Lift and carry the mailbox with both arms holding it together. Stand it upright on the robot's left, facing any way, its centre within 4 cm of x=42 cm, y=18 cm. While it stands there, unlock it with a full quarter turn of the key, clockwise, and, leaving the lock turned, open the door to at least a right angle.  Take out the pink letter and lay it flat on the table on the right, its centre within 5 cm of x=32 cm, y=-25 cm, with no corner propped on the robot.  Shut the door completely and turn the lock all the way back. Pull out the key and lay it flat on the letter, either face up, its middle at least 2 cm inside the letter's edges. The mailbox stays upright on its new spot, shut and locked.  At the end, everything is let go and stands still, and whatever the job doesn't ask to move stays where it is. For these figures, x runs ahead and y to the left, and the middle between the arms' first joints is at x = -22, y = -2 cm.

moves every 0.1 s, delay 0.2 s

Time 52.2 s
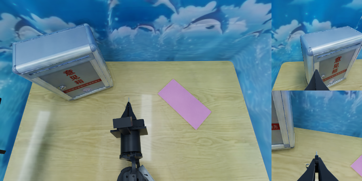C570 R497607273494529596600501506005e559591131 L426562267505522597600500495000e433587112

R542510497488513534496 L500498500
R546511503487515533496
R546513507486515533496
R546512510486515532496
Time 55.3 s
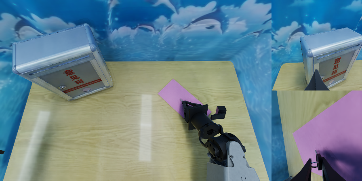C570 R546633281481565574515576437016e551592132 L426561267505521598600500495000e434587112

R504501495
R504499490
R505497485
R506485481e509497480
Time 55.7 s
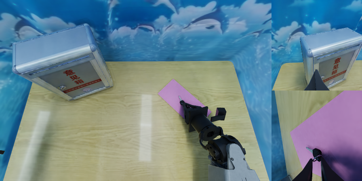C570 R548634278482565573516576437013e554591129 L426561267505521598600500495000e434587112

R506475480e510496479
R508464481
R506458481
R504464486
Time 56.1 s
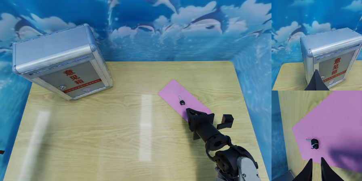C570 R550626271482566573516575436013e555590123 L426561267505521598600500495000e434587112

R502474490
R502488495
R502496498
hold
